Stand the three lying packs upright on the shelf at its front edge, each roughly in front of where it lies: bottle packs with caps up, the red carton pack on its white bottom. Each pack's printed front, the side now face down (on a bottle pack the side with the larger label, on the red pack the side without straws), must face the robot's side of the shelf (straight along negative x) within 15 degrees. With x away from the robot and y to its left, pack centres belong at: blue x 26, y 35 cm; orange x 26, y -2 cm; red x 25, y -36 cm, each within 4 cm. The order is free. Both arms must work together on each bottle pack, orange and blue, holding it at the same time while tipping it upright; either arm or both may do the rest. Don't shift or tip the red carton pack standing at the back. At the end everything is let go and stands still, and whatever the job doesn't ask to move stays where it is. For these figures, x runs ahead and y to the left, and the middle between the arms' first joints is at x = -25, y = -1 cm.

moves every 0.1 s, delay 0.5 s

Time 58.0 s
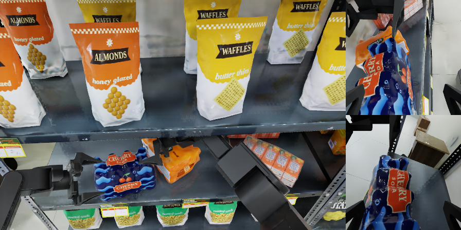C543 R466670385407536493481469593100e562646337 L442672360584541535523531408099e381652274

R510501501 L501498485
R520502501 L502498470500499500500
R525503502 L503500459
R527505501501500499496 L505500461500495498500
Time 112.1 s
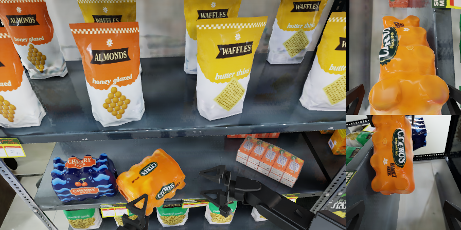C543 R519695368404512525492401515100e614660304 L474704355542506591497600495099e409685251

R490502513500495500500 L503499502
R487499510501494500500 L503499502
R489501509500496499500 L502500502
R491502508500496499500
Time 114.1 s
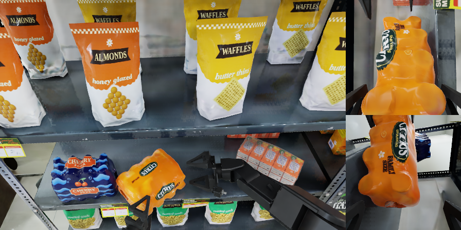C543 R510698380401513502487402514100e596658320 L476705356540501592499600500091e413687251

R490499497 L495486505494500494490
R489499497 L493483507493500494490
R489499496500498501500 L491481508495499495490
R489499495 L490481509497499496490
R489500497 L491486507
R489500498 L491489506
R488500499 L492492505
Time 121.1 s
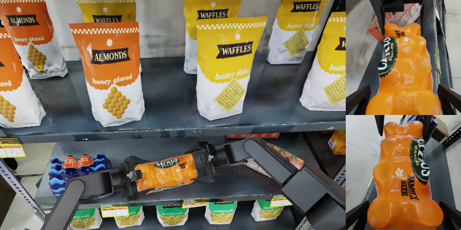C543 R509681375413549505479454586088e604648322 L480678366581540542520549415084e400669285

R514506509491502500515 L514515513488501497517
R508508514496501500515 L509516515493500498517
R505513516497501497513 L502520515493500500515
R518532517493504494500 L489533516491498502500
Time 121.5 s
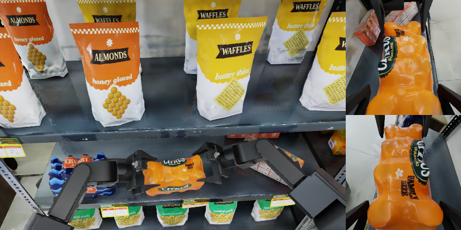C543 R516680374414551508488465593087e608649318 L485678369586543528511538408084e403666295

R526540516492505495500 L489536513490497501500
R527535514492505497500 L496530508491499498500
R522520507493504502500 L502517505493500494500
R521509504494504506500 L505505503493499490500
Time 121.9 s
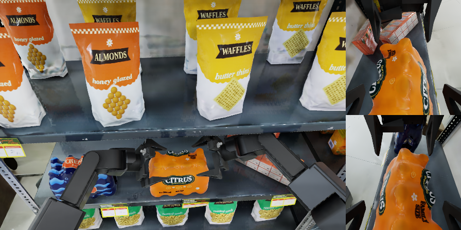C543 R513673377411545504488467594099e606646321 L493673374589539523510534406098e409664303

R524516502494504502500 L501512501492499494500
R525527502493505496500 L496523499492499499500
R524533501492505494500 L493528499491498501500
R524532501493505495500 L492529499491498502500
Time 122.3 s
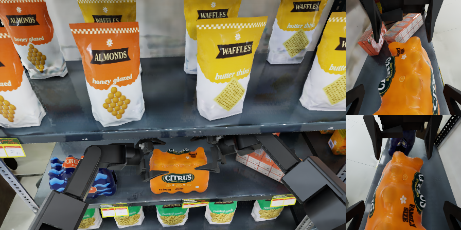C543 R513672382409541504489467594100e603645324 L492673380591535524511534407099e411662307

R524532501493504495500 L493528498491499501500e498503496
R524532500493504494500 L493529498491499501500
R521529501494504495500 L493525498493499502500
R513520498496502498500 L494515499496498502500
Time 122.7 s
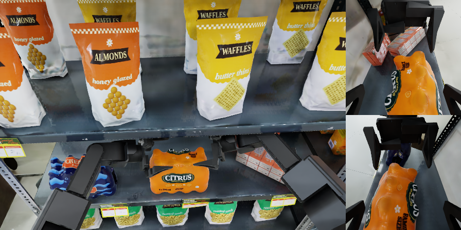C543 R512667383406534503491466594100e603645324 L495668381593527523513535407099e412662308

R504511498498501498500 L496510498
R501504499 L498505498
R500501499 L498502500
L498502501
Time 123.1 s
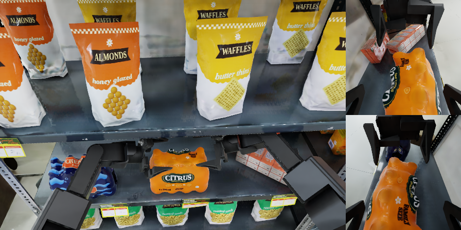C543 R516671384407536505493469595100e604645323 L494671382593528523514531406099e412662308

L498502500
hold
hold
hold
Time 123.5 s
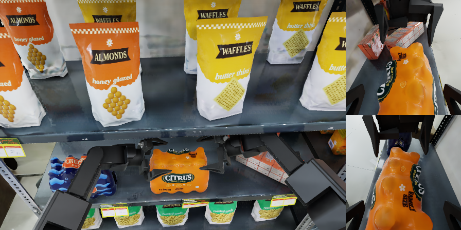C543 R518675384408538506494471596100e605646322 L494674381593529523514528405099e412663307

hold
hold
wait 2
R510498489 L496498486
R519496477 L492496472
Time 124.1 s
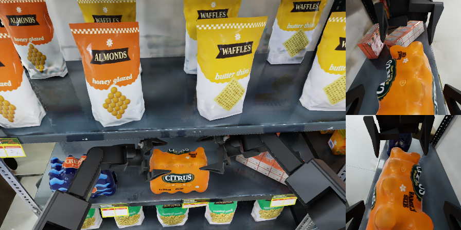C543 R518675384408538506494471596100e605646322 L493675381593530523514528405099e412663306

R526495471500501499500 L489496463
R514492482 L493493477
R509489488502504501489 L491489480503498499500
R511489489500508502489 L486489476501494499500
R521495481499509501495 L479492467501494500500
R516497489500506500500 L487498476
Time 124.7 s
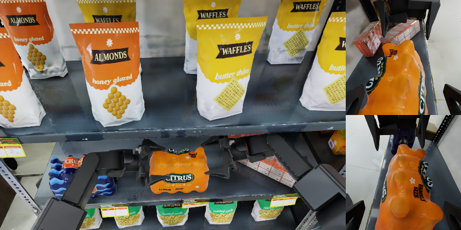C543 R524676378408539506495474597100e610646318 L491676374592531523515526404099e409665301

R510494492501506500490 L487493481501495499500
R506490496500509502489 L481489483501489499500
R511493490499509501494 L474494475500489500500
R516499492498511500490 L475498472499489500500e476494456
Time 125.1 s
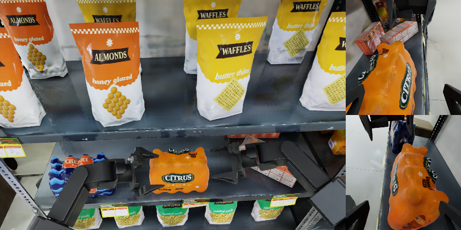C543 R530675373409539513504477597088e618648309 L486674364591531528521525405099e402668291

R513494493499512501490 L476493476500488499500e479492457
R510493493499510501495 L477492476500490500500
R510493492499509501489 L477493477499489500500
R512493495499511501489 L476492476500488500500
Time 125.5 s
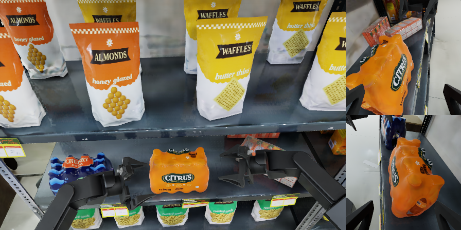C543 R536675370411539524517480596077e625648301 L479674356587531538532523408099e395669277

R511493494499510501495 L477494478500490500500
R511494493499510500490e506503480 L478494478499490500500
R511493494499511501490e505504480 L475493479500487500500
R509492494499509502495 L477494477500489500500
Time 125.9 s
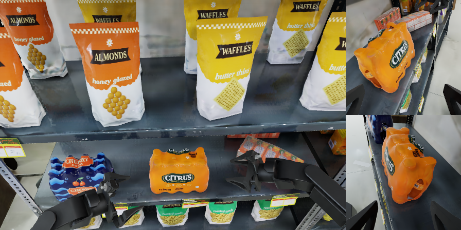C543 R543676368417541537534485593064e630648292 L468674347579533552549519415099e388666259

R513494493498511500489 L491495486500496500500
R517492495498516501489 L498493497
R517494490497516501484 L500492503
R515495489497515501490 L500493504
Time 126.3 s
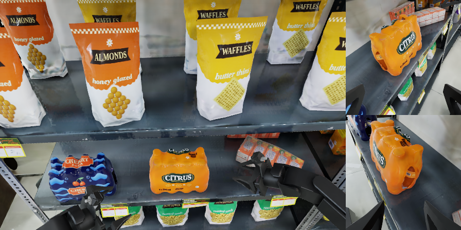C543 R549677367425544550550489586047e634648285 L458674339568534565563517425099e385662243

R516493491498515501485 L500493503
R517493493498515501491 L500493503
R519496494498516501491 L500495502
R521497496499516501500 L500497502
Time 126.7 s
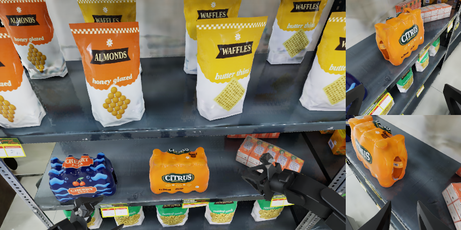C543 R557678366437547562568494573030e637647277 L454675333564536568568515428099e384659234

R525501497499516501493 L500498501
R529502500500517501500
R532505503500516500500
R531507505501514500500
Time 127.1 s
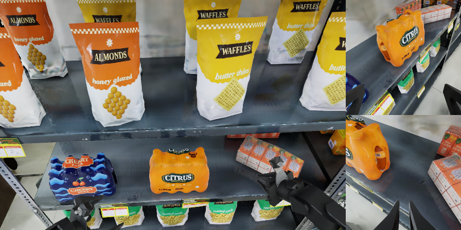C543 R566679363455551573584498554010e639647270 L454673333564535568568516428099e384659234

R524504506502511500500e494512491
R527508506501513500500e493515492
R530510506501515501500
R526508505500512500500
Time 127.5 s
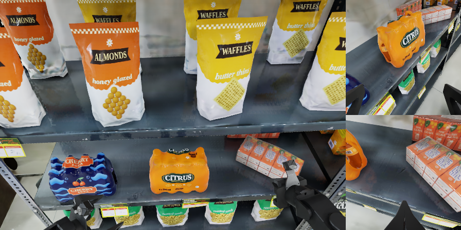C543 R578683362474554580595501531000e639648265 L454673334564535569568516429099e384659234

R528507507501512500500
R531508508501514500500
R528510506500513500500
R525513508501510500500e491516498
